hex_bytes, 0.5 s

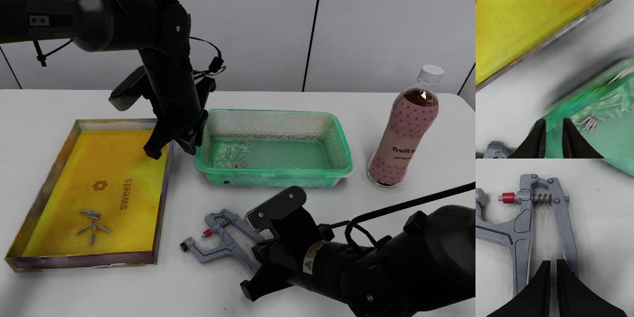R 40 426 254, -43 71 56, 79 0 61, 4. L -75 354 414, 9 98 19, 47 -21 86, 12. Camera 445, 1 68 73, 100 -1 0

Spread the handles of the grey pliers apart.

7FA8598028927F877693E9DB5A076C8CE83264CE45
